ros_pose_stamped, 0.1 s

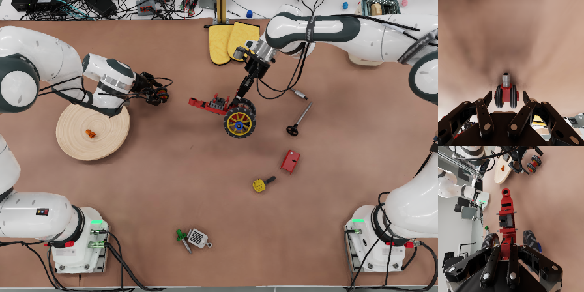R 434 -41 158, -57 50 -66, 68 -17 -71, 17. L 552 268 23, 17 -56 -81, 96 29 0, 78. Camera -84 15 1045, 36 1 -93, -1 -100 -1
right_pose: {position: {x: 0.4338, y: -0.0412, z: 0.1578}, orientation: {x: -0.756, y: -0.505, z: 0.106, w: 0.402}}
right_gripper: {position: 0.0173}
left_pose: {position: {x: 0.5517, y: 0.2683, z: 0.0233}, orientation: {x: 0.569, y: 0.764, z: -0.181, w: 0.245}}
left_gripper: {position: 0.0783}

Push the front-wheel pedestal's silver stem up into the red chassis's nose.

right_pose: {position: {x: 0.4339, y: -0.0413, z: 0.1576}, orientation: {x: -0.756, y: -0.506, z: 0.106, w: 0.401}}
right_gripper: {position: 0.0000}
left_pose: {position: {x: 0.5517, y: 0.2704, z: 0.0234}, orientation: {x: 0.567, y: 0.766, z: -0.180, w: 0.245}}
left_gripper: {position: 0.0383}
